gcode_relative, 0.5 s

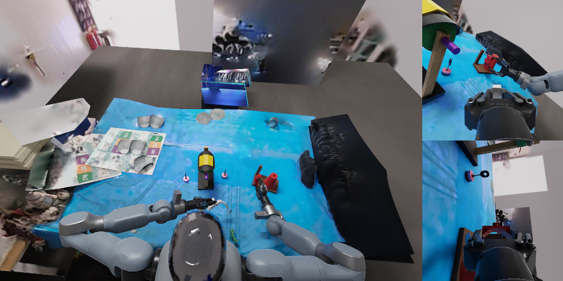R 520 -319 115, 96 21 -17, 18 -6 98, 68. L 342 -46 188, 35 -86 -36, -71 -50 50, 20. Camera -56 -20 1242, 62 1 -79, 6 -100 3

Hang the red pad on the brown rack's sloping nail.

T1 G91 G1 X9.4 Y-2.6 Z-1.3 A0.0 B0.0 C0.0 S55.7
T2 G91 G1 X0.0 Y0.0 Z0.0 A0.0 B0.0 C0.0 S7.2
